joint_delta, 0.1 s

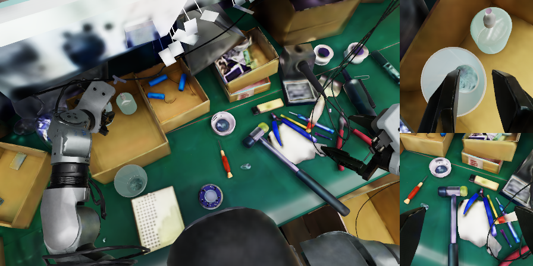R joints 24 -64 -96 -36 59 85 63, 174 -278 207, 75 31 -59, 39 -92 0, 82. L joints -94 46 -62 45 -34 44 -43, 450 153 75, 53 -29 -80, -72 -65 -24, 30. Camera 107 27 651, 34 -12 -93, -34 -94 0

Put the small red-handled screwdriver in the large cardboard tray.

L471527470428518495447501
